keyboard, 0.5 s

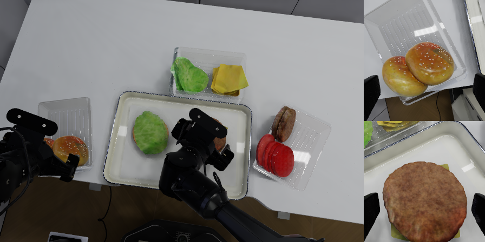R 63 686 180, 34 78 52, 81 4 -59, 98. L -283 602 125, -4 93 38, 93 17 -32, 99. Camera 755, 0 95 31, 100 0 0

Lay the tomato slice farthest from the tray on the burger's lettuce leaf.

R> d46 r28 s13 k2 e13 j14
